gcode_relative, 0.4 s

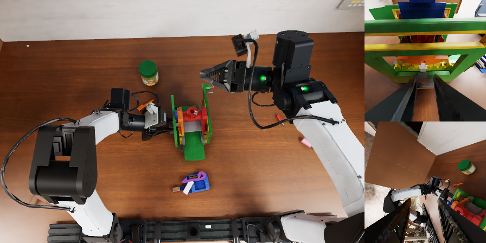R 362 -32 321, 23 95 -22, 42 -30 -86, 51. L 335 74 60, 5 -89 -45, -100 -5 -1, 30. Camera 67 31 785, 36 0 -93, -2 -100 -1

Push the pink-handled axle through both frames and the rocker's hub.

T1 G91 G1 X-13.4 Y-42.0 Z-21.9 A-6.7 B-6.3 C-6.0 S51.7
T2 G91 G1 X0.4 Y19.7 Z11.1 A0.0 B-3.5 C0.1 S30.3
